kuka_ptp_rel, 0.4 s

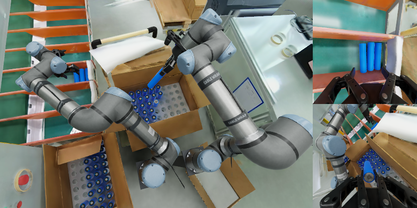R joints -70 -91 -83 -92 123 -33, 478 23 446, -13 52 -84, 77 -48 -42, 35. L joints -49 -146 -41 -89 79 39, 734 558 128, 6 -21 -98, 5 -98 21, 88. Camera 96 220 1083, 32 -18 -93, -23 -97 11

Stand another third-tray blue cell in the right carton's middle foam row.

R: PTP_REL {A1 5.36, A2 10.28, A3 -18.65, A4 15.15, A5 -13.14, A6 7.31}
R: GRIP(0.0)
L: GRIP(87.4)
